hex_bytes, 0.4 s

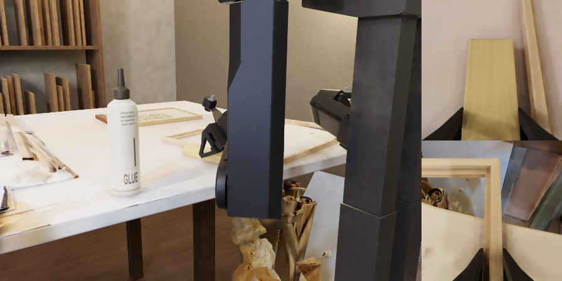R 424 267 1180, 47 72 51, 73 0 -68, 17. L -5 261 960, -53 70 48, 68 1 74, 46. Camera 280, 0 23 97, 100 0 0

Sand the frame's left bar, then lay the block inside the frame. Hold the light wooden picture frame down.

800800800800800800E4F7A38017B48008008009E5
